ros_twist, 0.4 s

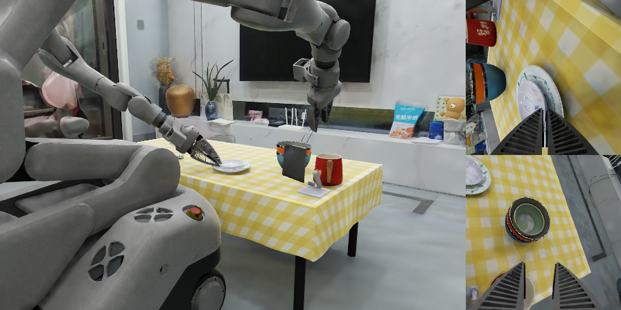R 603 -344 188, 57 31 -76, 82 -25 51, 43. L 499 -6 27, 57 -55 -61, -41 45 -79, 4. Camera -444 -872 338, 75 63 -22, 65 -76 0

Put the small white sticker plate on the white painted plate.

right_twist: {linear: {x: -0.002, y: 0.002, z: -0.002}, angular: {x: 0.00, y: 0.00, z: 0.00}}
right_gripper: {position: 0.045}
left_twist: {linear: {x: -0.005, y: 0.012, z: 0.055}, angular: {x: -0.02, y: 0.10, z: 0.07}}
left_gripper: {position: 0.026}
